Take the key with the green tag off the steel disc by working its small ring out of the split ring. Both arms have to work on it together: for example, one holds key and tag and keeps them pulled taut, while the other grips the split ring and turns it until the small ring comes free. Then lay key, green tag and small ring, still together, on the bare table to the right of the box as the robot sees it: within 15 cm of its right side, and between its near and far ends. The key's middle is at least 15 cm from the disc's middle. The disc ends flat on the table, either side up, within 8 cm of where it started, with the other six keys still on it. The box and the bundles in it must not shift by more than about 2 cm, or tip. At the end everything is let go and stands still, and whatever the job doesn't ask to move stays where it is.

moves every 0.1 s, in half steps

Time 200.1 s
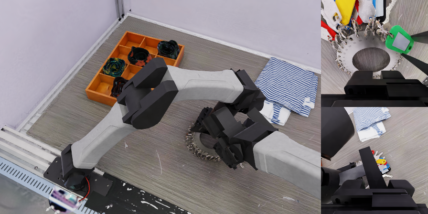C555 R552668328530581550563522426018 L530675348480598499456490411000

R501514493481494511490 L529472500476504445500
R501514488476492514490 L533472500474506441500
R503512483469492519490 L536474496474506441500
R500512478466490521490 L540478496474508441500
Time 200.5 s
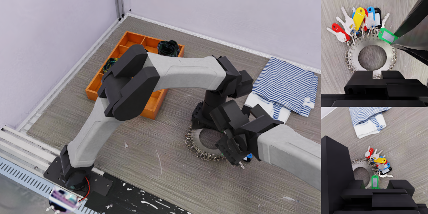C555 R553669328523588542562520424018 L532673349503599487453490412000

R501512469460488523490 L539480494474508441500
R500512462457486525490 L539480494474508441500
R500514458459486522490 L539480494473508440500
R501514455463486520490 L539478494473508440500
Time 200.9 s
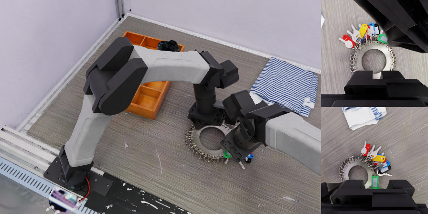C555 R554670327512596527563514423018 L535675349525593475449490414000

R498514454472488516490 L539476494476508441500
R500512458480490509490 L539474493478510444500
R499512465486492507490 L534470493483508450500
R504514467491494504490 L532468493485508454500
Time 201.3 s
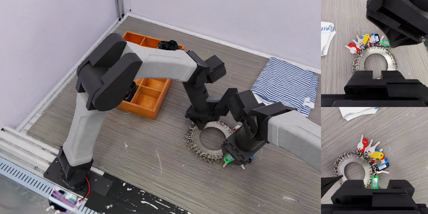C555 R554670324506598520565512425018 L538676350543583464446492416000

R506516466492496502490 L528468493483506455500
R509516467492498502490 L523468493486506460500
R507510472 L517470494489504468500
R505506478 L513468494493504477500
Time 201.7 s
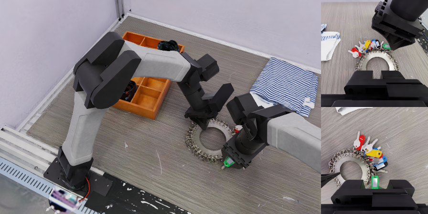C555 R554672322506598518565510425018 L541676350553574459444494417000

R506504480 L510468493496504482500
R505502482 L504470494498502486500
R506502484 L500472496499500489500
R506500484 L497474495497500490500
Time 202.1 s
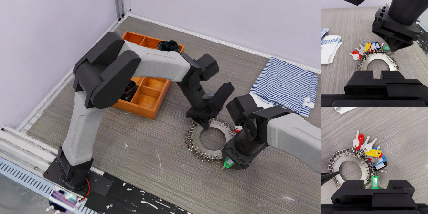C555 R554672321506598517565509425018 L542675349556572458443496418000

R506502484 L497474495498500492500
R506502484 L496474495498500492500
R506500484 L496474495498500492500
R506500484 L496474495498500492500
R506502484 L496474495498500492500
R506500484 L496474495498500492500
R506500484 L496474495498500492500
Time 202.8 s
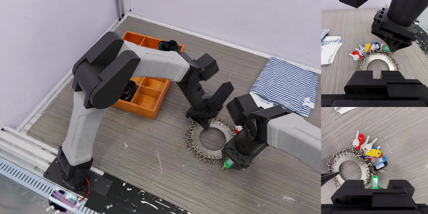C555 R554672321506598517565509425018 L542674349557571457442497418000

R506500484 L496478497499500494500
R506502484 L499486498
R506502484 L498496496
R505500487 L496504497
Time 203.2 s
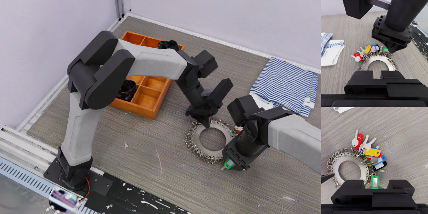C555 R555672320506598517565509425018 L542671349559569458442499418000

R504500489 L496504497
R504500489 L496504497
R504500489 L496504497
R504500489 L496504497
R503500492 L496504497
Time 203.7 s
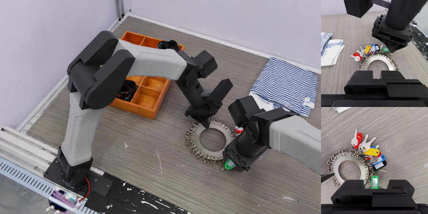C555 R555672320505598517565510425018 L542672349558569457442498418000

R502502495
hold
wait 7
L497502499
L493504499
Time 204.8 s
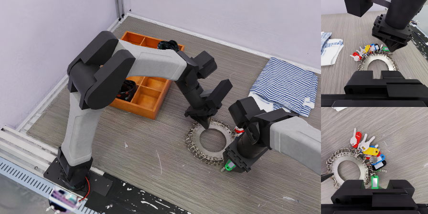C555 R555673319505598517565509425018 L542672349558569457442498418000

L486510498
L482512500
L478514504
L476516505
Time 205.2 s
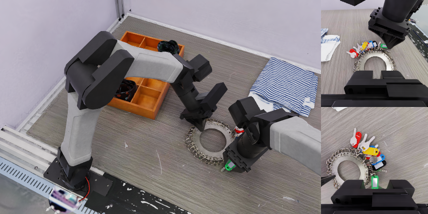C555 R555673319505598517565509425018 L537675348557570457443496418000

R500498500 L479518508
R498496501 L483518510
R497492499500500504490 L486518513
R495488498498500510490 L484524517
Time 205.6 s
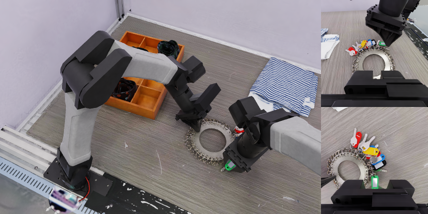C555 R555672319504598517565510425018 L535676348559567455442497419000

R493482499498500514490 L478530519
R490478498495498518490 L475538521505500506500
R486476502495498518490 L473542522504500509500
R485474505494496520490 L471546523505498511500
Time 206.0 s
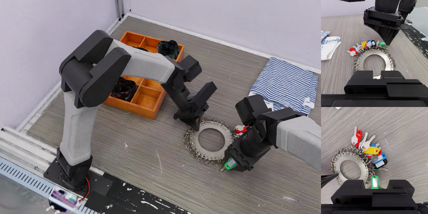C555 R554670319495599515564515424018 L535676349562564454441500419000

R482472513495496518490 L472548520506498513500
R482472518495498518490 L473550517505496515500
R478478519495498513490 L474548515503496516500
R478486519494498510490 L474550515504496518500
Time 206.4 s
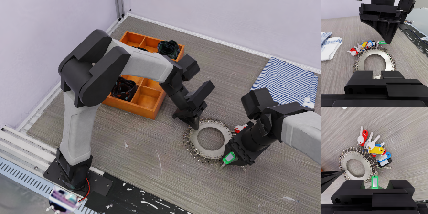C555 R552666322487598516563520425018 L534676350563563454441501420000

R478494519492498506490 L474550515504496518500
R480498523494498505490 L475550512504496518500
R481502525 L475550512504496518500
R481502525 L475548512504496518500
